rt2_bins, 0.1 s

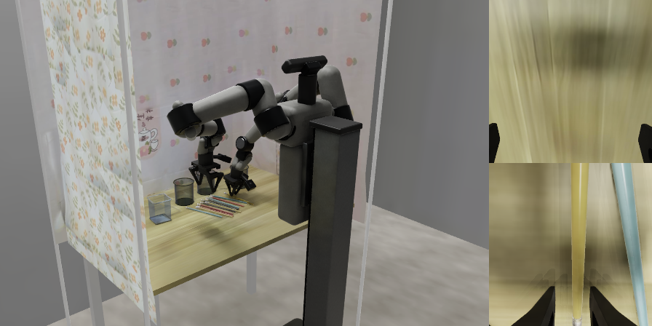R 486 -100 19, 21 2 -98, -7 100 0, 22. L 308 178 188, -1 1 -100, -100 1 1, 89. Camera -1003 1124 866, 71 -62 -34, -65 -76 0

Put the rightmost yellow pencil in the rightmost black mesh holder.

0 128 128 127 128 128 128 195 128 128 128 128 128 128 2
